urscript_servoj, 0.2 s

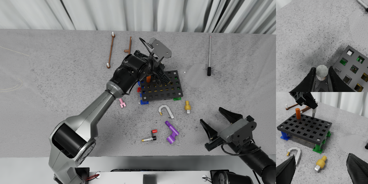R joints -13 31 -29 55 47 -71, 207 -195 162, 81 46 -38, 53 -84 10, 68. L joints -38 111 -104 -4 47 8, 426 -28 119, 53 -44 -73, -69 -73 -6, 16. Camera 61 52 740, 37 0 -93, 2 -100 0
servoj([-0.2215, 0.5469, -0.5019, 0.9678, 0.8128, -1.2334]) # right
rq_move(82) # right
servoj([-0.6558, 1.9402, -1.8101, -0.0739, 0.8254, 0.1367]) # left
rq_move(215) # left

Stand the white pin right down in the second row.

servoj([-0.6853, 1.9111, -1.7972, -0.1495, 0.7284, 0.1285]) # left
rq_move(255) # left
